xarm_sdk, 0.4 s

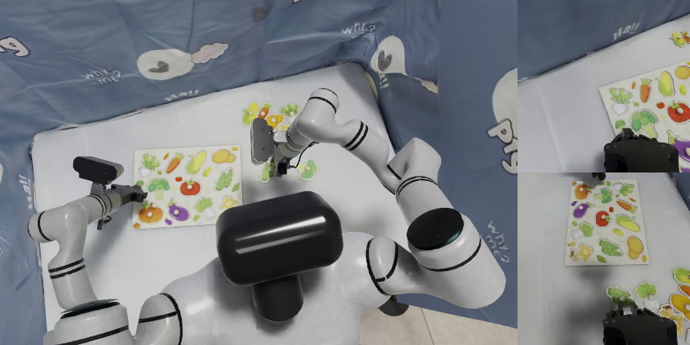R 293 -92 52, 3 21 -98, 98 -19 -1, 22. L 321 285 31, 37 -21 -91, -50 -87 0, 3. Camera 39 17 950, 26 -7 -96, -24 -97 0
right.set_servo_cartesian([293.0, -92.1, 51.7, -179.6, -12.1, 79.2])
right.set_gripper_position(291)
left.set_servo_cartesian([321.1, 285.2, 31.2, -180.0, -25.2, -29.7])
left.set_gripper_position(39)

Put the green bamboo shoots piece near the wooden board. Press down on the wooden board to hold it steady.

right.set_servo_cartesian([293.8, -90.3, 47.3, -179.7, -12.1, 79.6])
right.set_gripper_position(287)
left.set_servo_cartesian([321.2, 285.5, 31.4, -180.0, -25.1, -29.7])
left.set_gripper_position(25)
